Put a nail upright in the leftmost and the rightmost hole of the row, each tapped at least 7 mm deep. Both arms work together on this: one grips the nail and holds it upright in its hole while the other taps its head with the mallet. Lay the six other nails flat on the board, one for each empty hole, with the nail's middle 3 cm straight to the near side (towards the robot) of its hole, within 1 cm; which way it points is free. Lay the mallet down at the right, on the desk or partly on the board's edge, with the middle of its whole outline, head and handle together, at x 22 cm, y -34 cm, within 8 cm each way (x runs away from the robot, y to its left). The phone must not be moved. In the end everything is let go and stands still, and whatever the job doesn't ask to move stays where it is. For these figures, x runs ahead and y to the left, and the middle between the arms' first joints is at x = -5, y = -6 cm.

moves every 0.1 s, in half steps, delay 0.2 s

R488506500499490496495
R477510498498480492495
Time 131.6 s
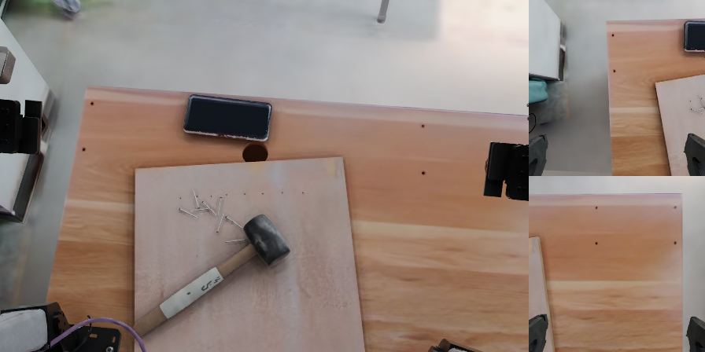C570 R587690321504590544600500490090 L411691339506589545599499490090

R444526495495458487492
R418534490495442483495
R387544484494424479492
R374550482495414475494
R366556484495408475492
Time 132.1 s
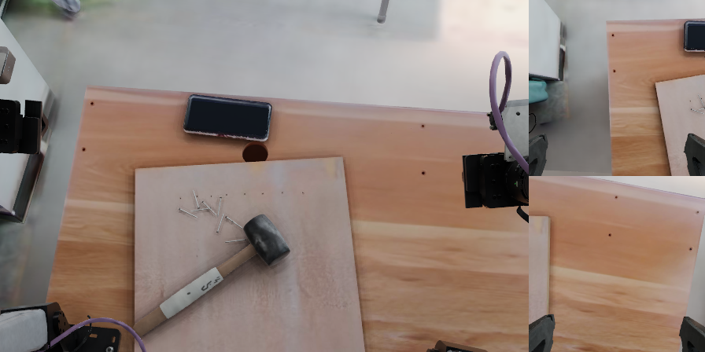C570 R571698319496592539597493525077 L411691339506589545599499490090

R365558486497406474495
R365558488499404476492
R363560489499404476494
R363566489499402474492
R363568487499400476495
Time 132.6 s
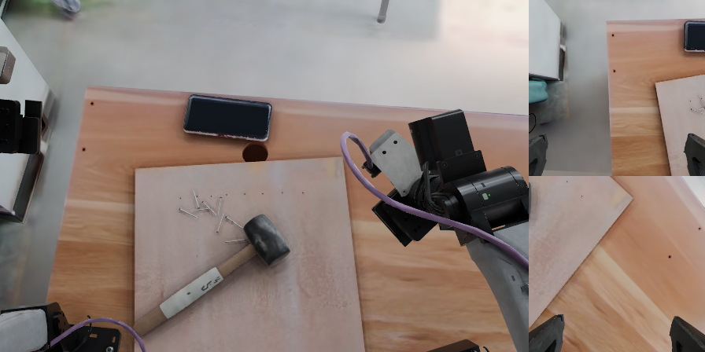C570 R543709315488595530564485576065 L411691339506589545599499490090

R362568485501400475492
R364568484501398475495
R362566485501396475492
R361560487504396479494
R362556493507402484500
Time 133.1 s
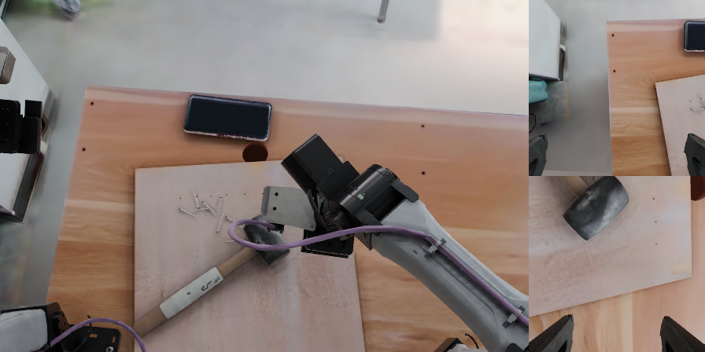C570 R514725310489598516499484599053 L411691339506589545599499490090

R368558492505408487500
R397562494504430489500
R424566495502448491500
R464550493500470492500
R489532494499484494500
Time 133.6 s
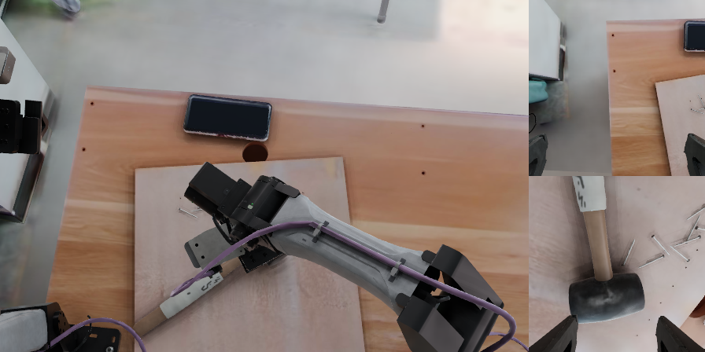C570 R490740308490599511448485584050 L411691339506589545599499490090

R497512496499494496500
R501506496
R505506495
R507506493497496495500
R507508493497496495500
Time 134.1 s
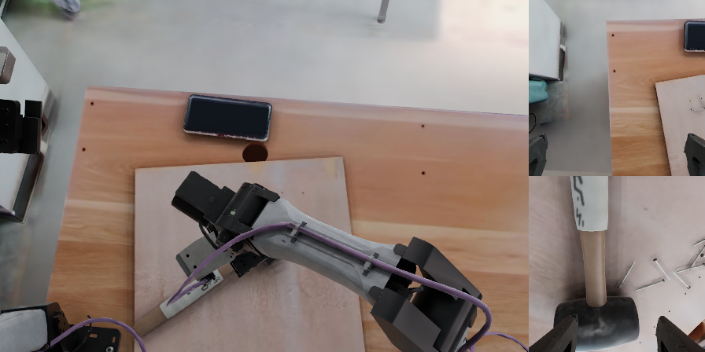C570 R488743308491599512443485581050 L411691339506589545599499490090

R505506493
R503506495
R503502495
R504500497
hold
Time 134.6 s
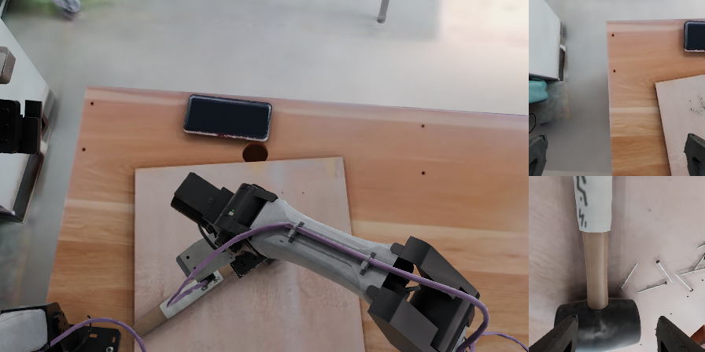C570 R488744307492599511442487580050 L411691339506589545599499490090

hold
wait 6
R493514504503502505500
R489532504505504507500
R492554502505506507500
R499568496503506504500
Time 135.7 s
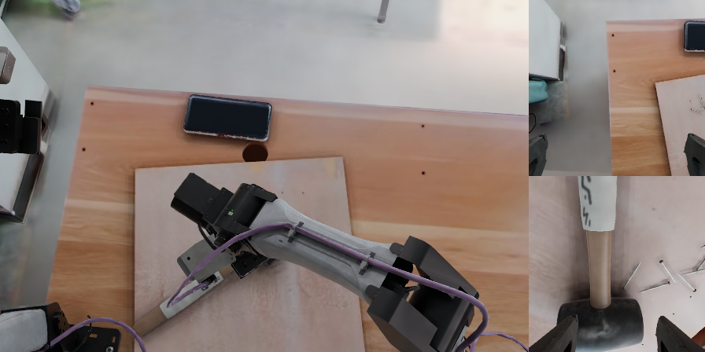C570 R488745307491599511442486580050 L411691339506589545599499490090

R503574495
R503574495
R504562497500504502500
R502550498500504500500
R502538498
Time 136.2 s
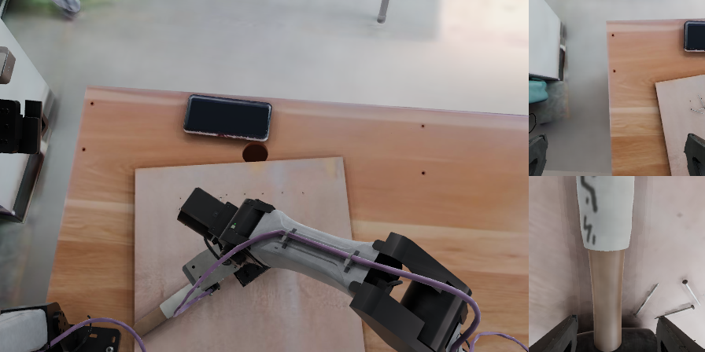C570 R489757306492599511442486581050 L411691339506589545599499490090

R507534496498504498500
R511528494498504498460
R509522494498504498460
R509518494498504498469
R508516498500504498480
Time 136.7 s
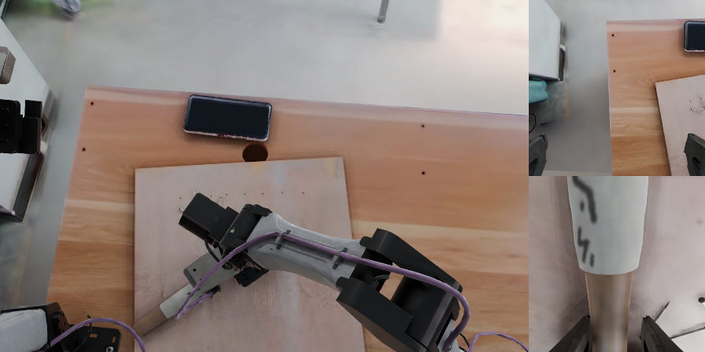C570 R489761305492599511442487581021 L411691339506589545599499490090

R508516498500504498480
R507516496500504498480
R517498493497504495490
R526482487494504489490
R526446487492506491490
R526412489492508491490
R515380501495518507490
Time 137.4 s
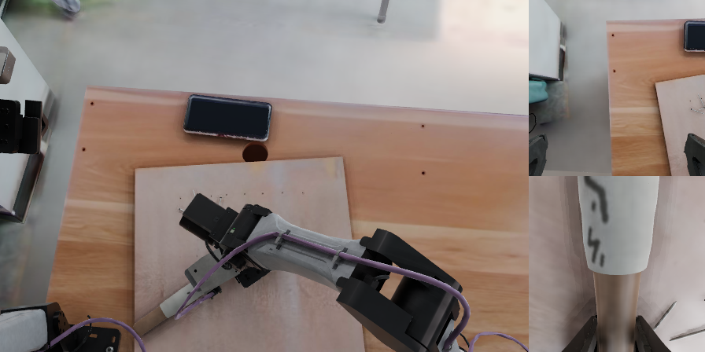C570 R490760304495600509443490581021 L411691339506589545599499490090

R500356512498530521490
R497358527494550540490
R500374541488566551490
R515412552480586561490 L511506502498492492490
R520438559473596569490 L521512502499486486490
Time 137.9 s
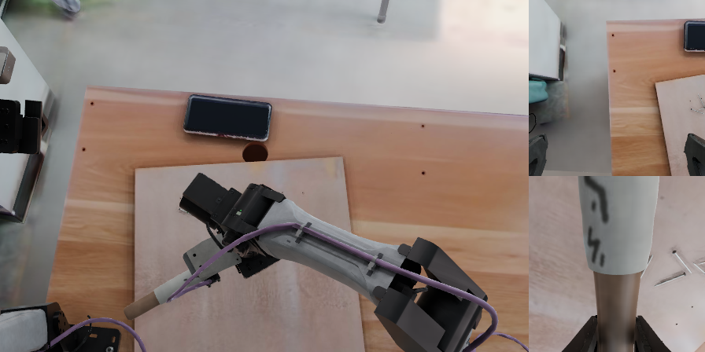C570 R493739309486599507464489593021 L411691339506589545599499490087

R530456559468602576490 L549532498495474473485
R529460565465602580490 L573550496489466464490
R526452570466600584490 L598562491483460455484
R522444577469596588490 L608568491480454451489
R522438579471588591490 L614574487474450450485
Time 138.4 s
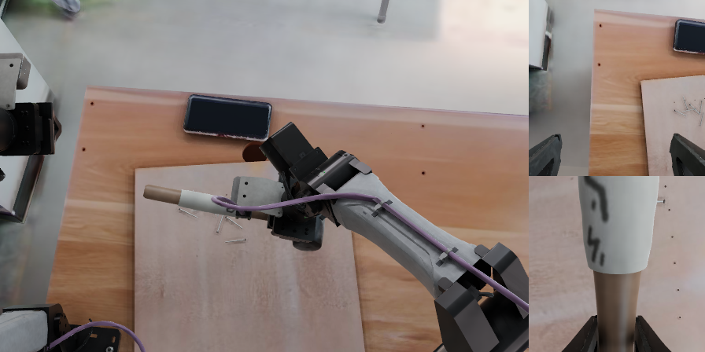C570 R506738319461592505527506596021 L420699337512591539599486502065

R522434581473582591490 L616576487470448453490
R525432583476574593490 L616576489467448458485
R527428584478570592490 L618580489462448461489
R531424584480562592490 L618586489456448466484
R535422585482556591490 L618586487455448470490
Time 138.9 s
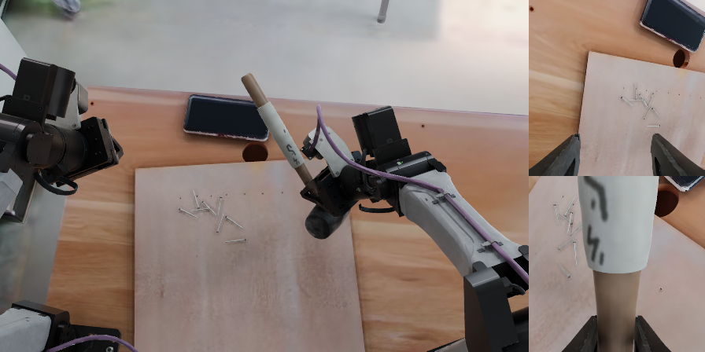C570 R520739332434573518567546558021 L443715333527593524590467530040

R539426584481546589490 L617586483453446477485
R543434581481540587490 L616588479451446481490
R546440576482532583490 L614590477449446488484
R549440570485526580490 L611590476448448494489
R547440564490520571490 L606592477451452500495
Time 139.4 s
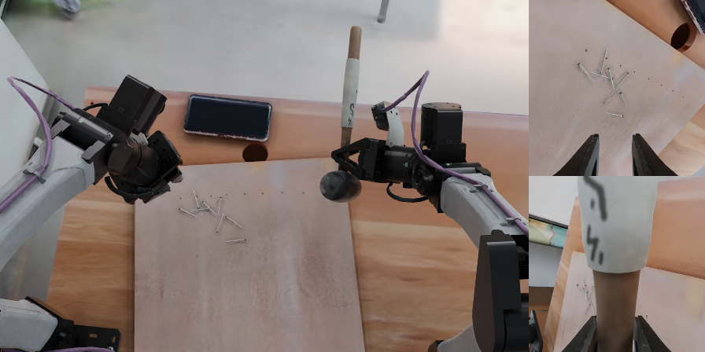C570 R532737347420547537555582514021 L467733329533594505574471561015

R548442558495514564490 L605586483455456501500
R540444545500506551490 L584578489467466500500
R534448536504502542490 L564574493476476503500
R522448526514496528490 L531554490484486503500
R515448524520494518490 L513536491489492504500
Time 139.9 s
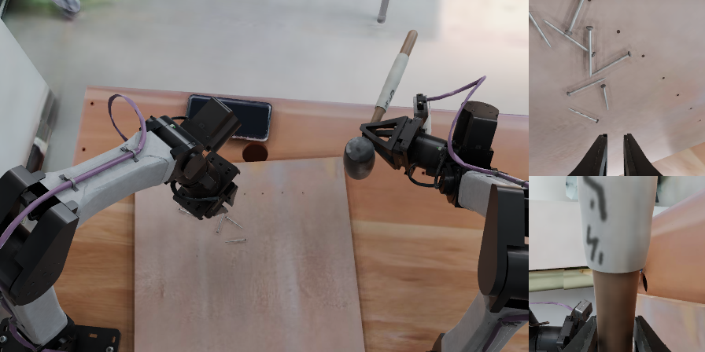C570 R544739358416527548522596485021 L485754325530594487560492580010

R507444517525492511490 L502514491492496502500
R502444512528490507490 L500508490492498502500
R502448508527490505490 L498508488493498504500
R502450508527490503490 L496508489493498504500
R502452508527492503490 L496508489493498504500
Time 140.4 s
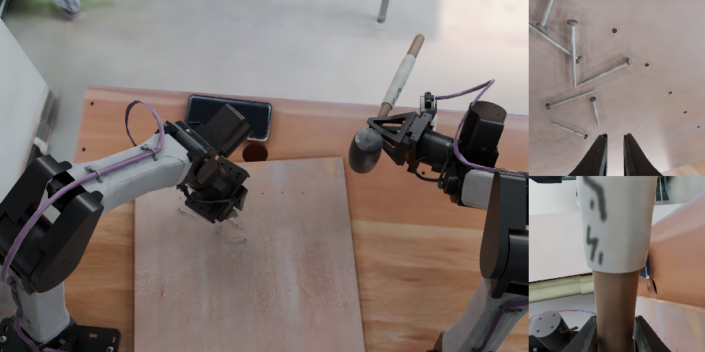C570 R545738360415523548517597483021 L487756325531594487559492581010

R503452505527492503490 L495510487493498504500
R501458506525492501490 L495508487493498504500
R501464506520494500490 L496506489495498503500
R501472506516496499490 L496504491
R501482504512498498490 L495502493
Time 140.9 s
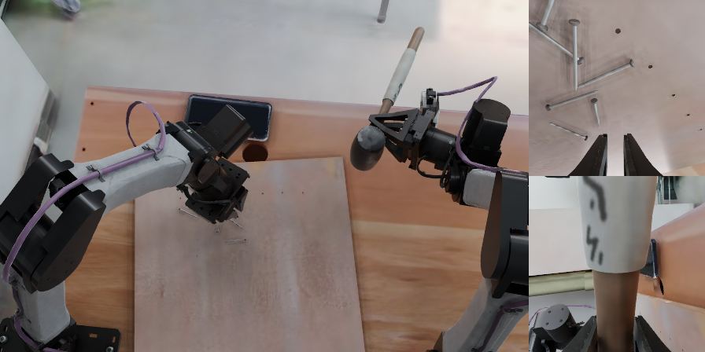C570 R545735360414519547515598489021 L487757325531594486558493581010

R500488502508500498490 L495502493
R500492502506502499490 L495502495
R500494502 L497502496
L497502496
hold
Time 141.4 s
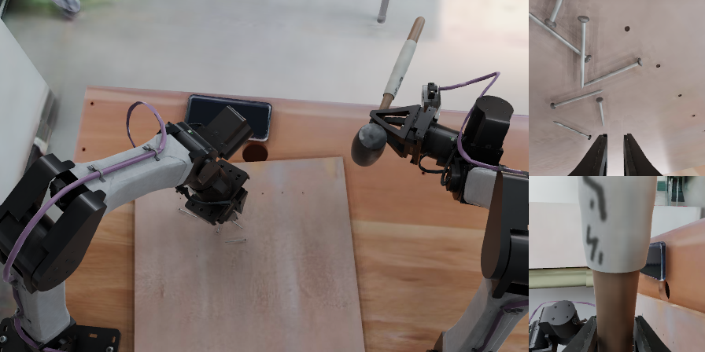C570 R545732361413516547516599496021 L486757324530594485558495582010

hold
hold
R500502498
R500502498
R500504498
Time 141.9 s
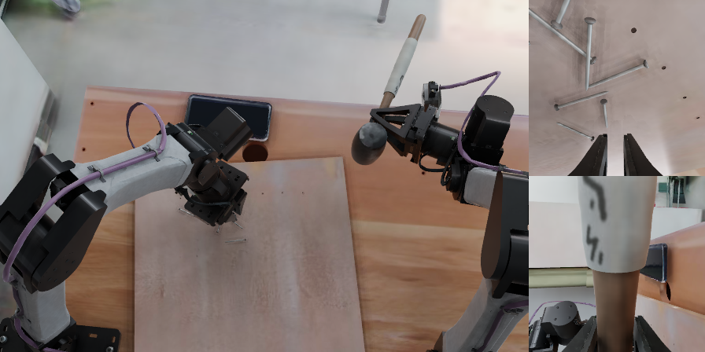C570 R545732361413516547515599496021 L486758323530594484558495582010

hold
hold
hold
hold
hold
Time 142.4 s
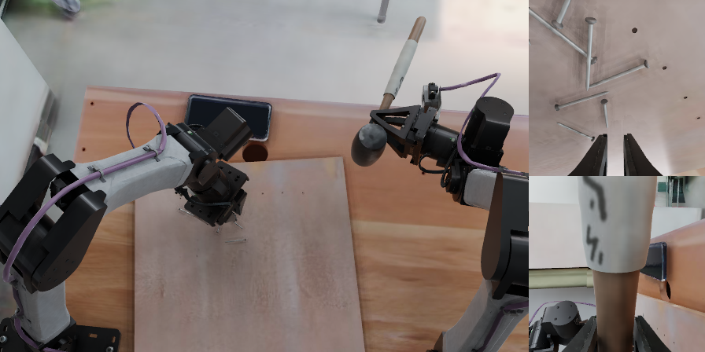C570 R545732360413516547515599495021 L486758323530594484558495582010

hold
L499514496496502503500
L498530490491502508500
L498536488489502508500
L496536489491502508500
L497524495493500505500
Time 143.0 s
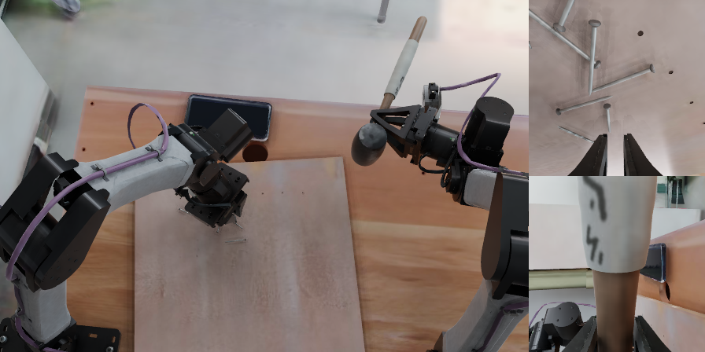C570 R545732361413516547516599495021 L485762322526594481558500581010

L497518496495500505500
L497524495493500505500
L495528493493500505500
L494532491491500508500
L492536491491500508500
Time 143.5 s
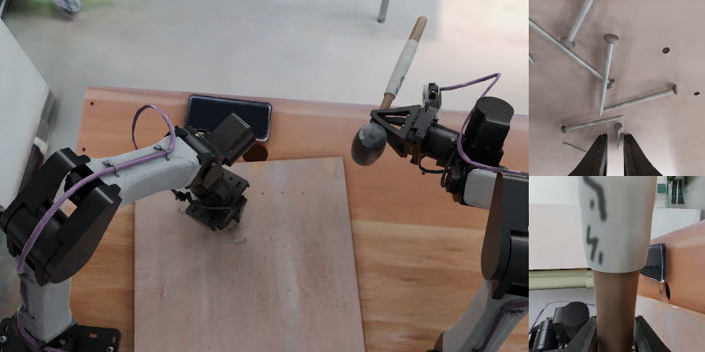C570 R545732361413516547516599495021 L485762321526594480558502581010

L492536491491500508490
L492536491493500507490
L487536486491500508500
L487534484491500508500
L487536484491500508500
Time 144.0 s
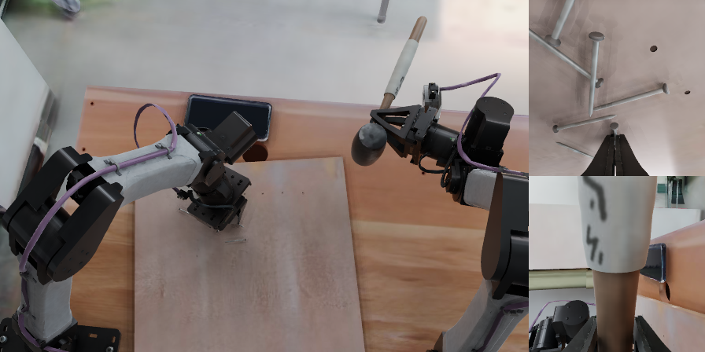C570 R545732361413516547516599495021 L486762322526594480558501581000

L487536484491500508500
L493504493498500502500
L500472500505500497500
L499446506511500494500
L500420512517502493500
L507424527531510500500
L511442536543518510500
L526464548562532524500
L536472556580542533500
L547468562593548536500
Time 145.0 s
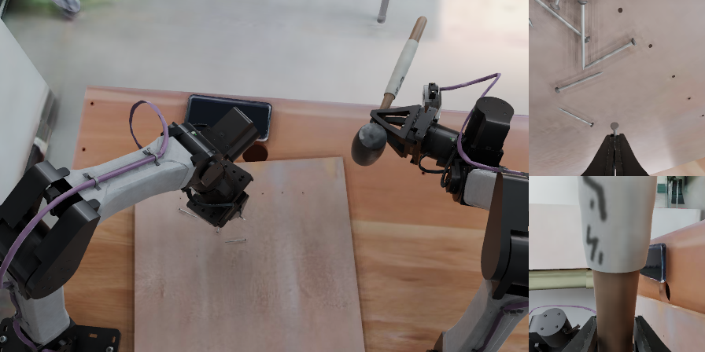C570 R545732361413516547516599495021 L489753324521598496567488573000

L555468569600550539500
L560466574602548541500
L562468575602544541500
L563466571602538541500
L564460567602534539500
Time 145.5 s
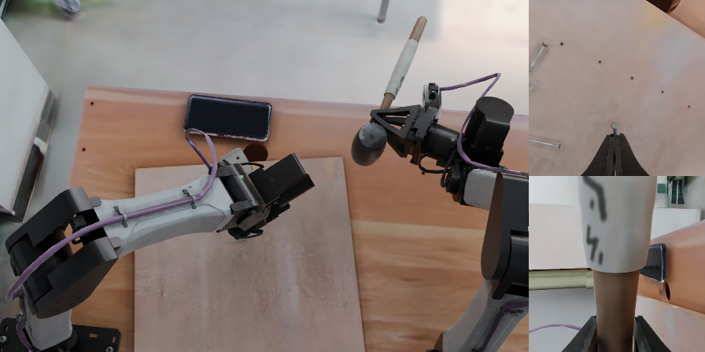C570 R545732361413516547516599495021 L499752327506592538590478539000

L570454564601528537500
L573448559601524535500
L570456553591516529500
L566464546585510526500
L553484538565504518500
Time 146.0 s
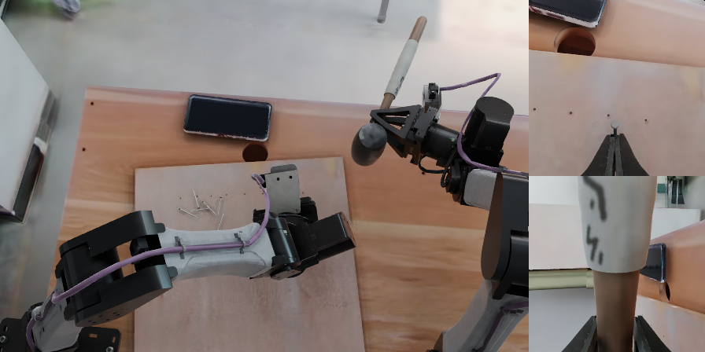C570 R545732361413516547516599495021 L510752332501562578599491506000

L540502529549500513500
L525504522532498506500
L515502515521498502500
L511488514516496497500
L511482512514496497500
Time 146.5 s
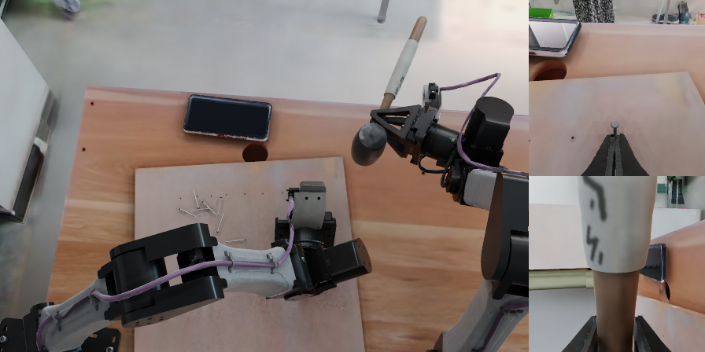C570 R545732361413516547516599495021 L516759335500544590600502499000

L508482511512496498500
L508484511512496498500
L508484511512496498500
L508484511512496498500
L506488509508498500500
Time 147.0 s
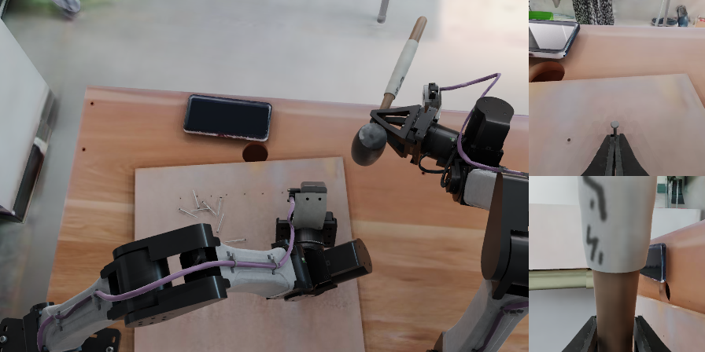C570 R545732361413516547516599495021 L517758336500541591600501500000

L503490505506498499500
L503494504
hold
hold
hold
